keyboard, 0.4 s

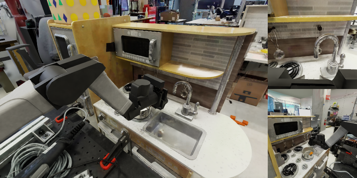R 132 404 515, 74 17 66, 66 1 -75, 39. Camera 575, -2 54 84, 100 4 0

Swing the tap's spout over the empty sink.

> d12 f1 w8 i1
